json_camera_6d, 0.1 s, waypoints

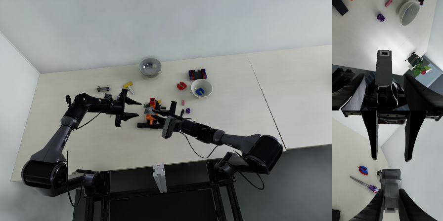R -48 14 835, -88 -34 34, 26 -93 -26, 16. L -131 -6 825, 79 6 62, 26 -93 -24, 46. Camera 998, -1 -47 -88
{"right": {"position": [-0.048, 0.014, 0.835], "rotation": [-0.408, 0.141, -0.902, 0.259, -0.930, -0.263], "gripper": 0.016}, "left": {"position": [-0.131, -0.006, 0.825], "rotation": [-0.562, -0.350, 0.749, 0.258, -0.935, -0.243], "gripper": 0.046}}

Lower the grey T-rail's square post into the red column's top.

{"right": {"position": [-0.048, 0.013, 0.836], "rotation": [-0.410, 0.137, -0.902, 0.258, -0.931, -0.258], "gripper": 0.000}, "left": {"position": [-0.128, -0.005, 0.817], "rotation": [-0.544, -0.369, 0.753, 0.273, -0.927, -0.257], "gripper": 0.047}}
